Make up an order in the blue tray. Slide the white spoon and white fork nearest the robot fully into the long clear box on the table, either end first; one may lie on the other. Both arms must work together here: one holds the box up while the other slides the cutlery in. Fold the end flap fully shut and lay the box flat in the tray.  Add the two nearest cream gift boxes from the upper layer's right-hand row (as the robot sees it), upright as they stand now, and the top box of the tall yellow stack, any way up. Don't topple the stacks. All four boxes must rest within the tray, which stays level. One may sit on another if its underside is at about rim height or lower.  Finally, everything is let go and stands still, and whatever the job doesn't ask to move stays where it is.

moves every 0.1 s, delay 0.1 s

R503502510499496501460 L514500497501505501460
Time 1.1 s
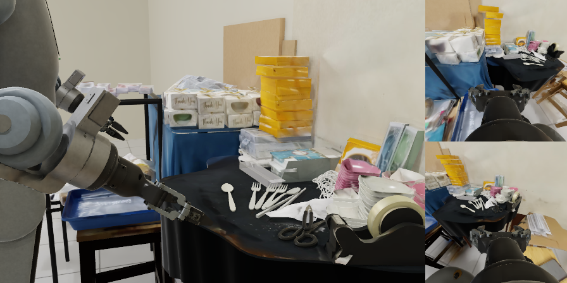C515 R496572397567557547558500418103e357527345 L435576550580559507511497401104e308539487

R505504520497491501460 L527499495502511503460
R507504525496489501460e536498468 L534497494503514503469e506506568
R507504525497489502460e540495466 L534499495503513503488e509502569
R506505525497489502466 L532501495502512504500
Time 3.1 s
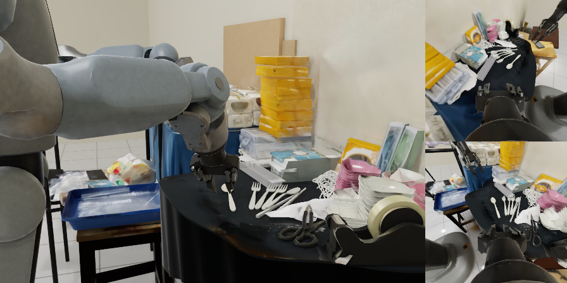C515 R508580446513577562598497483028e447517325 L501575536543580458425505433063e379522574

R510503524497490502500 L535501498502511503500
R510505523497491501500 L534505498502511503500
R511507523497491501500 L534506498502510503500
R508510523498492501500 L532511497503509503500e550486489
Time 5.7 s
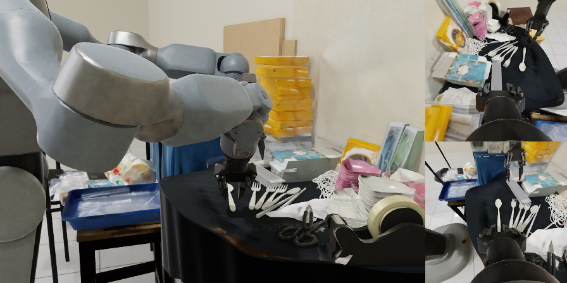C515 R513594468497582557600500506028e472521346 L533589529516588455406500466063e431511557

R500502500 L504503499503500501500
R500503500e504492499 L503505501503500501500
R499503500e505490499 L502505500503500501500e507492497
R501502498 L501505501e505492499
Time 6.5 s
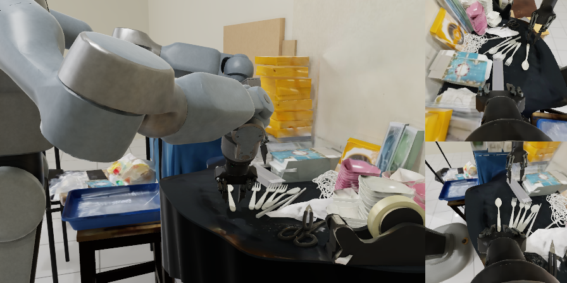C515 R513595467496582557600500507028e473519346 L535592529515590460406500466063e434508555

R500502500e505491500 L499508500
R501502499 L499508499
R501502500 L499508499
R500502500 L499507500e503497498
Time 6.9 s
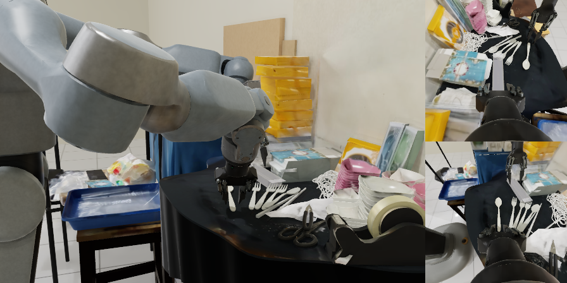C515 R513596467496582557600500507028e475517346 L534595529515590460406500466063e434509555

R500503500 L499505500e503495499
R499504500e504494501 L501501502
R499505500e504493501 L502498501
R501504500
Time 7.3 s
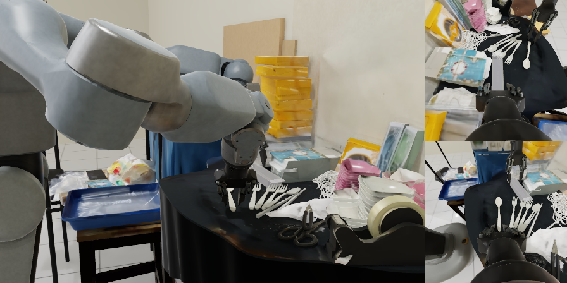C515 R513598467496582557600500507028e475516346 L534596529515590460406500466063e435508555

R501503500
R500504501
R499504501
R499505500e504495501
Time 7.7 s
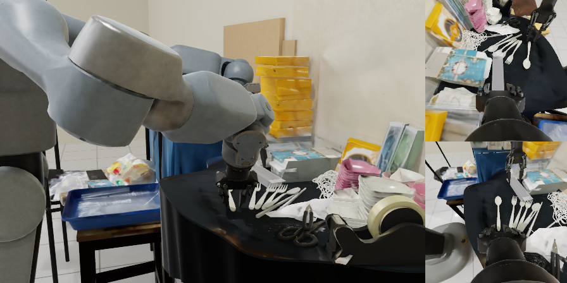C515 R514599467496582557600500507028e476515346 L534596529515590460406500466063e435508554

R499504500e504494501
R500500500
hold
hold
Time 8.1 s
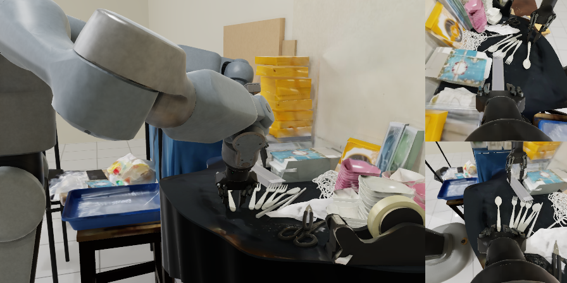C515 R514599468496582557600500507028e477514347 L534596529515590460406500466063e435508554

hold
hold
R499500501501500500472 L500500500500500500473
R499500501501500500472 L500500500500500500473
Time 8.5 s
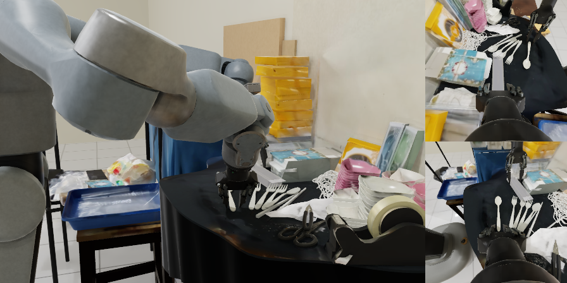C515 R514599468496582558600500507017e477514347 L534596529515590460406500466054e435508554

R499500500500500500483 L500500500500500500482
R500500500500500500488 L500500500500500500490
R500500500500500500488 L500500500500500500490
R500500500500500500488 L500500500500500500490
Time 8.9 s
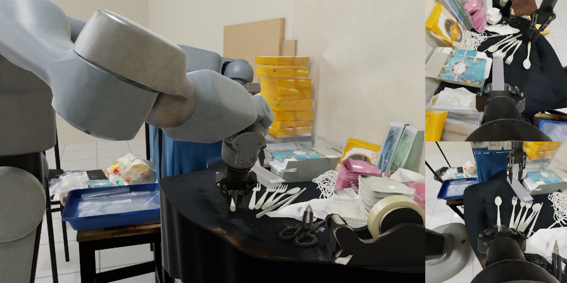C515 R513599468496582558600500507012e477513346 L534596529515590460406500466046e435508555

R503486496499498499490 L497497504502500501490
R506472492497497498490 L494495507504500502490
R511463492497496497490 L493493509505500502490
R506475496499497498490 L495495506504500501490
R509477495496496497490 L495491502
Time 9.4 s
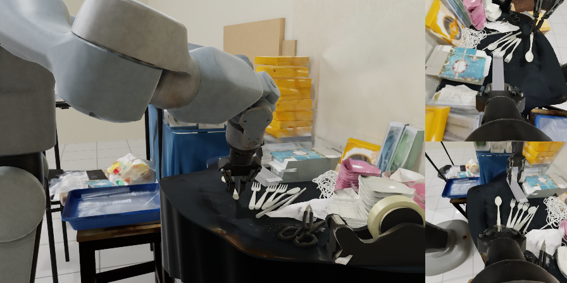C515 R515589465495584555599498511012e478508346 L533594531513592464406500466046e434506556

R511473491493494497490 L493486501
R517463494494493495490 L493483501
R513477495496495497490e510478505 L496488499
R512478496495495497490e510477507 L493488495499500499490e492490510
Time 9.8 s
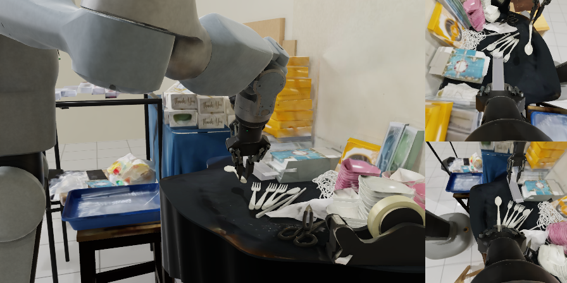C515 R519578462495588547598495520012e481501347 L530589532513593466406500465046e431503560

R514474491493494496490 L489485493497500499490e486489514
R518465493494493495490 L487482495498500499490
R513478495496496497490 L492489494
R512478495495496497490 L492491491497500498490
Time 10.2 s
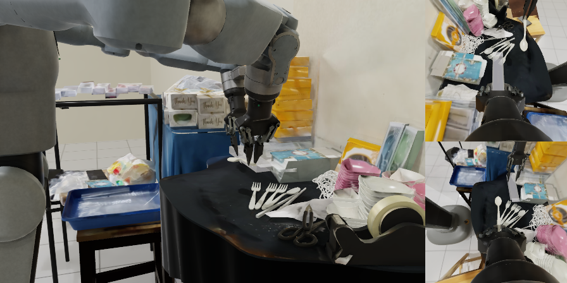C515 R524568459495592539595493529012e485493350 L526584530513592463406500465046e426500564

R513474491493493497490 L489490489494499497490
R518464493493492495490 L486490490494499497490
R513477494496496496490 L490495492496499498490
R512478495496496497490e504474507 L490496488495498497490
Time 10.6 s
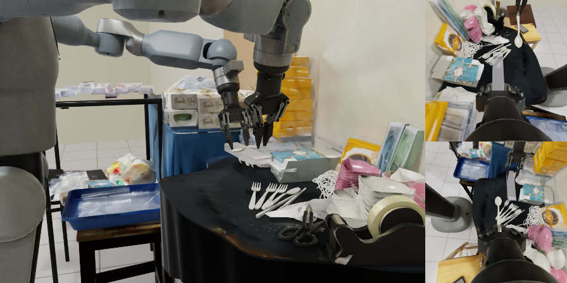C515 R528558455496595530592492538012e488485354 L522579526517589457407501464046e419500569

R513474490493494497490e505467511 L487497487492497496490e477505512
R519463492493493495490 L484497485491497496490e474507512
R514476494495496496490 L489499490495499498490
R513478494495496497490 L489499488494499498490
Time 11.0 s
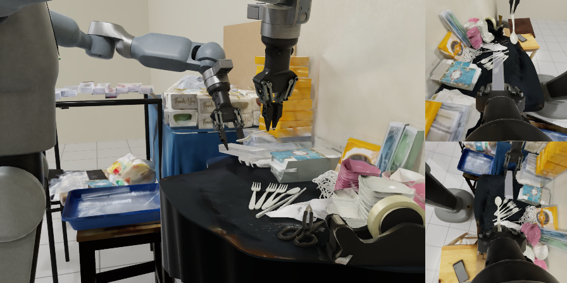C515 R534546452499598521588491547012e490473359 L517577521523582449408501460046e410503573

R513473491493493497490e501468512 L489496486492497496490
R517466493494493495490e499462514 L485498487491496496490
R513476493496496496490 L488499488494498497490
R506490497 L487498486493498496490
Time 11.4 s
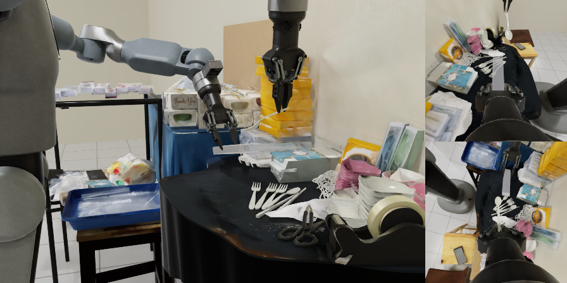C515 R538536449502599513583491556012e490464362 L513576516530575441410501456046e401506576

R502499499 L487495483490497495490
Re497482504 L484499486491496497490
Re495478504 L490499491496498498490
R503497498 L492498492496499498490
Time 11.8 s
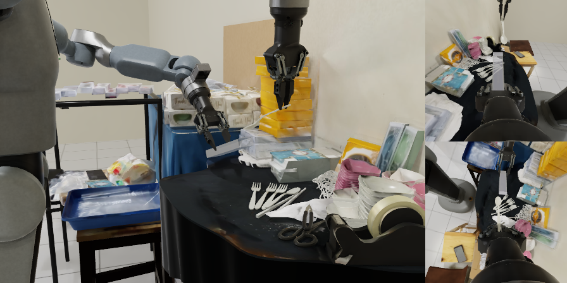C515 R538536449501599513583492556012e489460363 L509575512536567435412501452046e394509577

L494497492495498497490
L492501494496498498490
Re495479505 L493499494497499498490
Re494476506 L494498495497499499490
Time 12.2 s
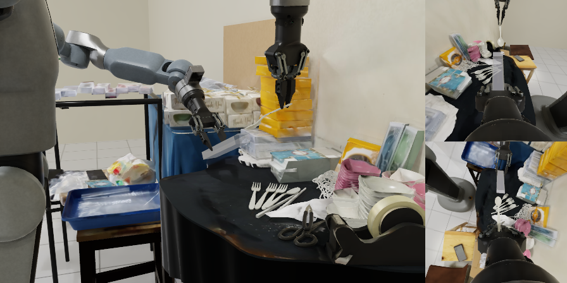C515 R538536449501599513583492556012e489458363 L507574509540562432413501450046e390510578

R502499498 L495499496497499499490
L496500496497499499490
L495500496497498499490
Re495482506 L496500497e491506499
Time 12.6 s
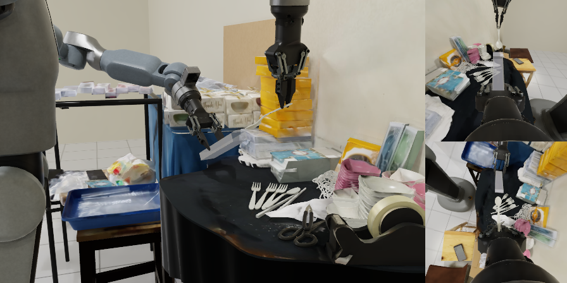C515 R539536449502599512583492556012e488453365 L505573507542557430414500449046e387511578

Re495483506 L497500498
R502499498
hold
L498501500
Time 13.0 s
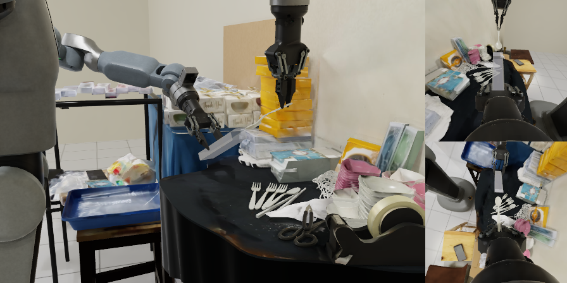C515 R539536449502599512583491556012e487450366 L505573506543557430414500448046e385512578

L498501500
hold
hold
hold
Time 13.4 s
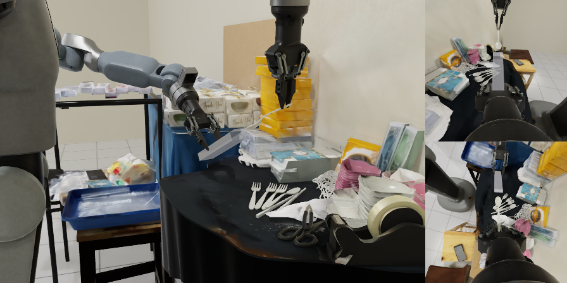C515 R539536449502599513583492556012e487450366 L504573506542557429414500448046e385512578

hold
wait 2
R498502506
R497505511
R493510516
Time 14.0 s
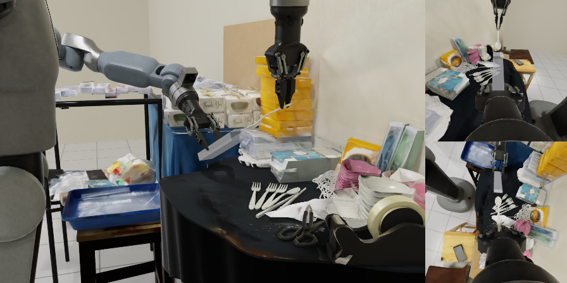C515 R539536450502599513583491556012e487449367 L504573506542557430414500448046e385512578

R490512518499500501490e504495516
R486514520e504494517
R487514519
R485516520
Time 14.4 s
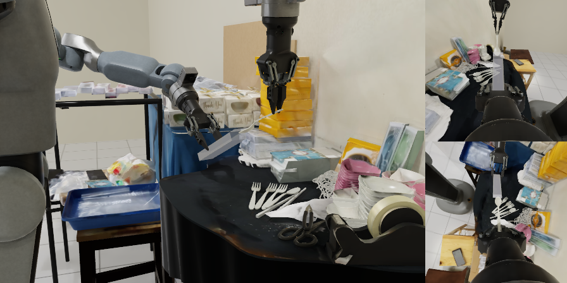C515 R535541458502599512583492555012e489448373 L504573506542557430414500448046e385512578

R482517523
R481517525
R481517525
R483516523
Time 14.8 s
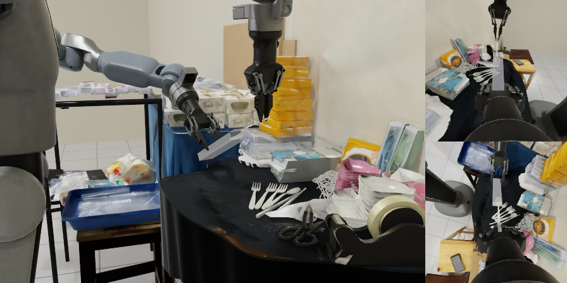C515 R529547467502599512583492555012e491450379 L504573506542557430414500448046e385512578

R486514519e503498517
R488511515e501496515
R494506506
R495505505
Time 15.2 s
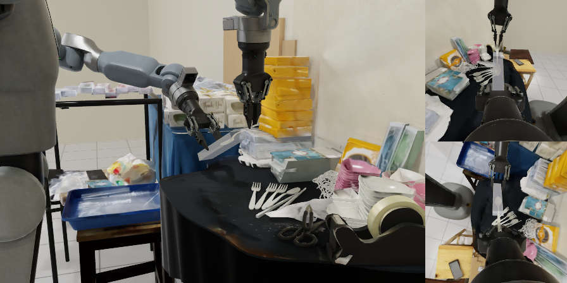C515 R524552475501599512583492556012e492450386 L504573506542557430414500448046e385512578

R494507507
R493507508e499494511
R494505506e497491510
R497503503
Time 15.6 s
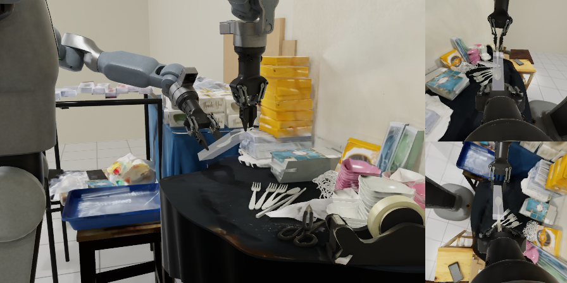C515 R523554478501599512583492555012e493449388 L504573506542557430414500448046e385512578

R496503503
R495504504
R495505505e497492509
R496504504e496489510
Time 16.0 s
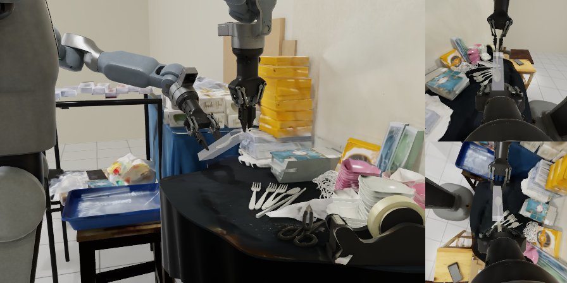C515 R522555479501599512583492555012e492448391 L504573506542557430414500448046e385512578

hold
hold
hold
hold
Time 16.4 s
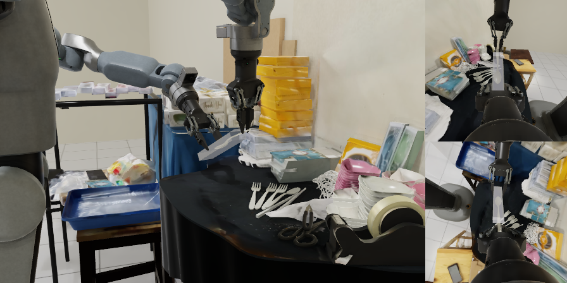C515 R521556480501599512583493556012e491446393 L504573506542557430414500448046e385512578

R499500500500500500514
R499500500500500500513
R500500500500500500510
hold
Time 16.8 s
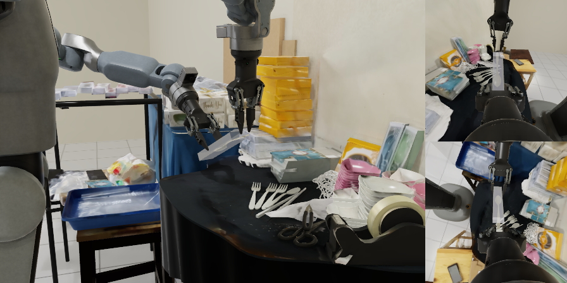C515 R521556480501599512583492556023e491446393 L504573506542557430414500448046e385512578

hold
hold
hold
R505503489502504501500
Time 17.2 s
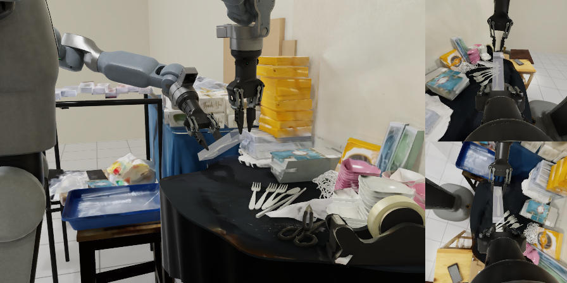C515 R521556480501599512583492556024e491446391 L504573506542557430414500448046e385512578

R511506479505507501500
R510514481507511503500
R501521489509513504500
R498523494510514504500e501515476
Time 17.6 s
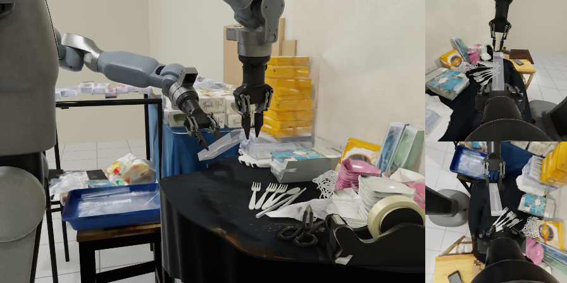C515 R525559474501598520589490544024e492450383 L504573506542557430414500448046e385512578

R497522495509515505500e499512479
R498521495509514504500
R498522495509514504500
R496522496509514504500
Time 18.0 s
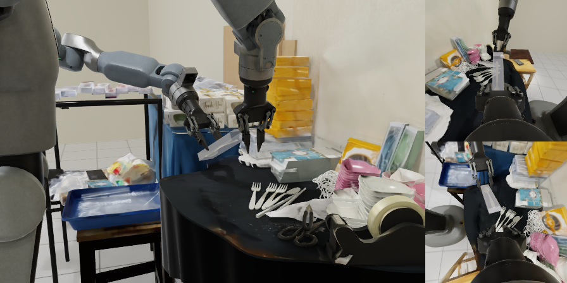C515 R525568472502593536598490519024e492458372 L504573506542557430414500448046e385512578

R496522497510514504500e497515481
R497523497510514504500e497514483
R498525496509514504500
R498528500509514505500
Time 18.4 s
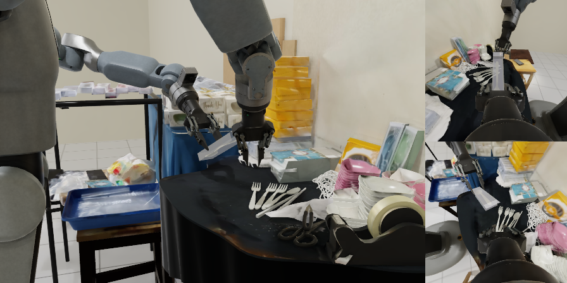C515 R526576472507588547600493499024e491465365 L504573506542557430414500448046e385512578

R498530504509514504500
R499527509507510503500
R498523510504505502500
R503517511503504501500
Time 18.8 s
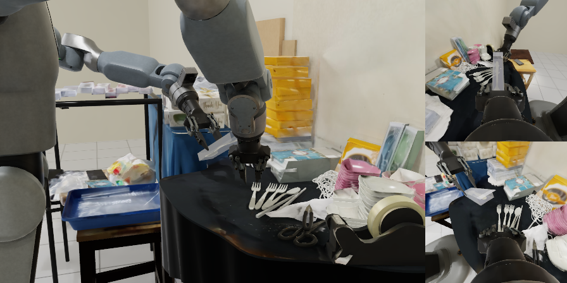C515 R525588475511582555598499482024e492475362 L504573506542557430414500448046e385512578

R502510506502503501500
R502508505
R503507508
R502508508
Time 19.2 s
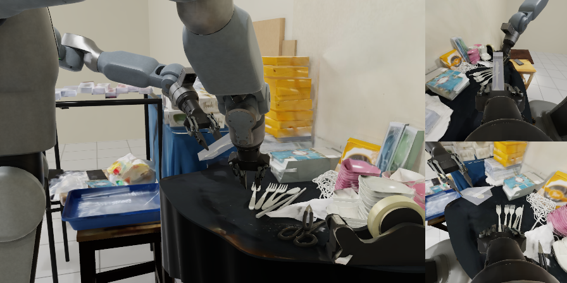C515 R526591478512582557598500479024e493478364 L504573506542557430414500448046e385512578

R503506506
R503505504
R503505504
R502505504
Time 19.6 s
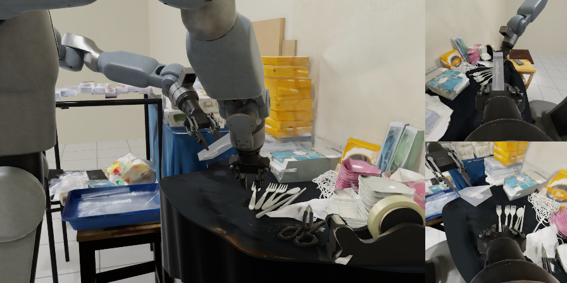C515 R526593480512582557598500479024e494480367 L504573506542557430414500448046e385512578

R502505505
R502504504
R501502502
hold
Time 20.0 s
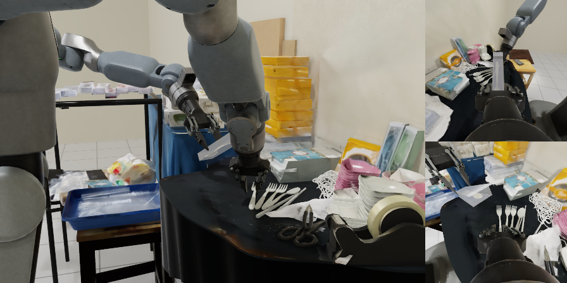C515 R526595481512582557598500479024e495481369 L504573506542557430414500448046e385512578

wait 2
R501502500
R502505500
R502507500
R501505499
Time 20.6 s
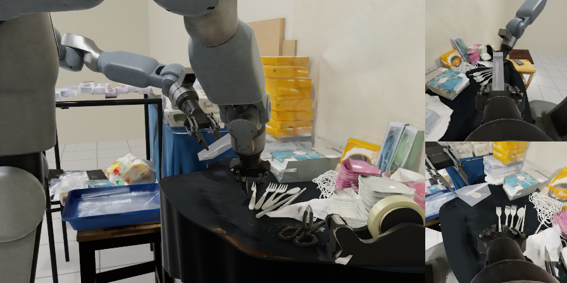C515 R527596482512581557598500479024e495482369 L504573506542557430414500448046e385512578

R499505498
R498506498
R498506497
R497503497499502500500
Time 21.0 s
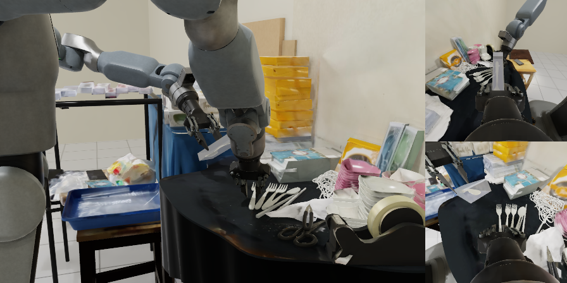C515 R526598481512581557598501479024e495482369 L504573506542557430414500448046e385512578

R496501497
R492501497500502500500
R495500497
R495501497
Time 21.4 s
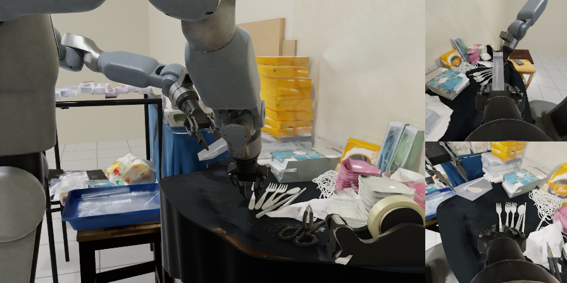C515 R525598480514582556597500476024e495483368 L504573506542557430414500448046e385512578

R498500495
R498500493
R498501495
R498500496
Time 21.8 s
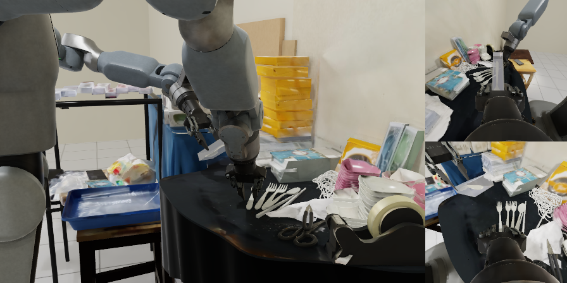C515 R525599478514582556597500475024e494483367 L504573506542557430414500448046e385512578

R498500495
R498500493
R498500496e497503493
R498500496e497504493
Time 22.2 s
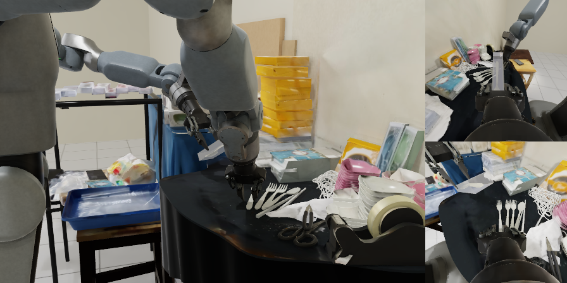C515 R524598477514582556597500475024e494483365 L504573506542557430414500448046e385512578

R497501495
R497501493
R498501495
R498501495
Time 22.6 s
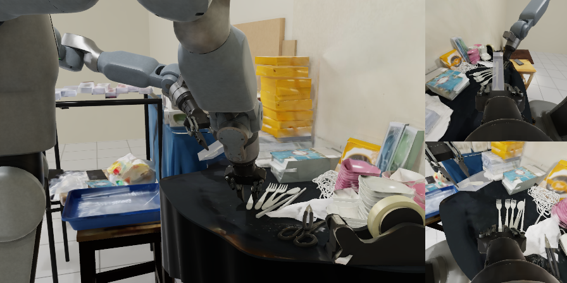C515 R524599475514582556597500475024e493483363 L504573506542557430414500448046e385512578

R498500495
R498500493
R498500496
R498500495
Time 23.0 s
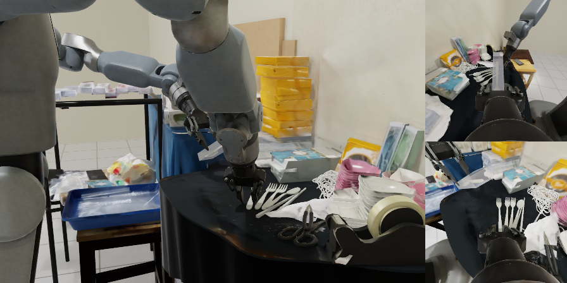C515 R524599473514582556597500475024e492483361 L504573506542557430414500448046e385512578

R498500495500501500500
R498501493
R498501496
R499501498
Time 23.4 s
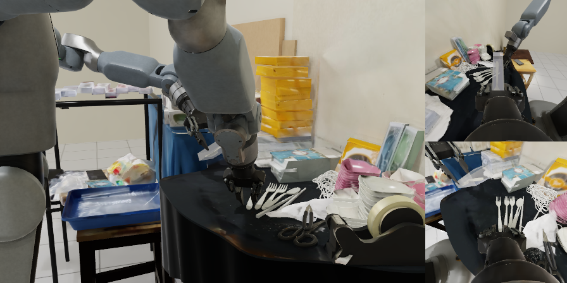C515 R523599471515582556597500474024e491483360 L504573506542557430414500448046e385512578

R499500499
hold
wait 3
R500500500500500500476
R500500500500500500476
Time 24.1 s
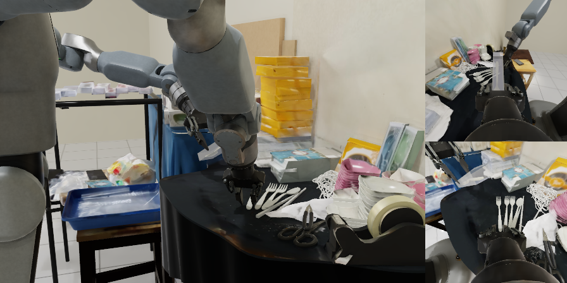C515 R523599471515582556597500474019e491483359 L504573506542557430414500448046e385512578

R500500500500500500486
R500500500500500500488
R500500500500500500488
R500500500500500500488
R503480492498497500490
R506459485497494499490
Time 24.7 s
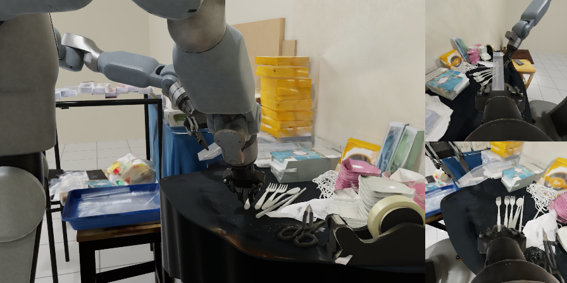C515 R522597469512583554597501477012e490480358 L504573506542557430414500448046e385512578

R518449482495491496490
R519454478492487497490
R525454477491487496490
R529454476491488495490
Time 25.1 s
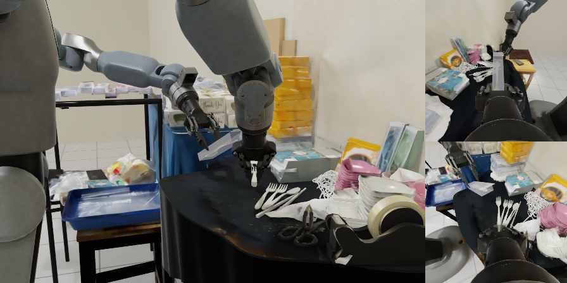C515 R528578460507588547600495495012e487468355 L504573506542557430414500448046e385512578

R527454477492487496490
R527454476491487496490
R528454476491488496490
R526454478492487496490
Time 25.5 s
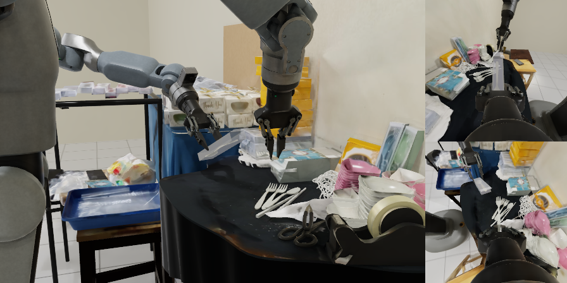C515 R536562451502593538599492514012e485457356 L504573506542557430414500448046e385512578

R521458484491487496490
R515462491490486496490
R507467503491485496490e502484520
R502472508491486496490e502487520
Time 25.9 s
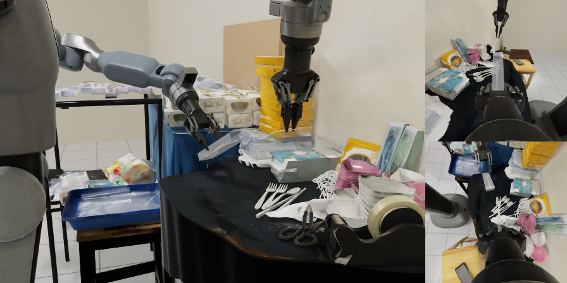C515 R541546445500597525593491536012e484447363 L504573506542557430414500448046e385512578

R494476516491486496490
R491478520491485496490
R495487513495491498490
R501495505
